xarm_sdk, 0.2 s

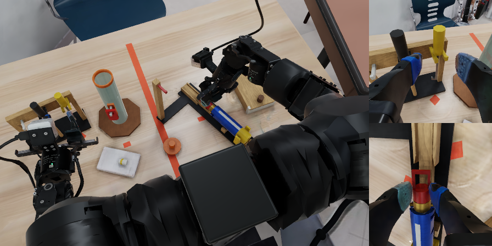R 318 -146 36, 0 35 -94, 36 -87 -33, 20. L 344 211 172, 97 -19 -17, -20 -98 -1, 38. Camera -46 67 798, 39 -16 -91, -37 -93 0
right.set_servo_cartesian([317.7, -146.1, 36.2, -160.6, -7.4, 20.0])
right.set_gripper_position(179)
left.set_servo_cartesian([344.0, 211.3, 171.6, -177.1, -80.4, -14.3])
left.set_gripper_position(343)

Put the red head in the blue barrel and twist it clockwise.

right.set_servo_cartesian([310.8, -150.2, 36.2, -160.5, -7.5, 19.2])
right.set_gripper_position(0)
left.set_servo_cartesian([343.9, 211.3, 171.5, -177.1, -80.4, -14.3])
left.set_gripper_position(346)
